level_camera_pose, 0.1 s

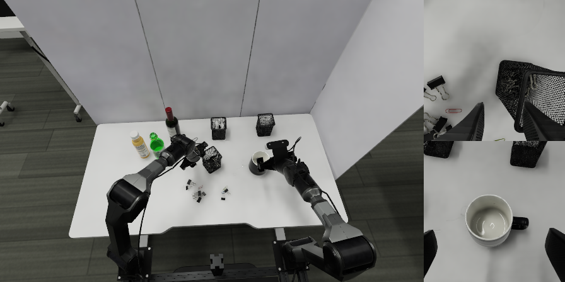R 219 840 437, -14 75 64, 98 1 21, 99. L -82 902 465, 15 96 23, 70 -26 66, 33. Camera 1040, -2 85 53, 100 2 0
R555710359486575564598501521099 L479726366515596523570474566033

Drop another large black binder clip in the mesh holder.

L467737357502600504546495589033
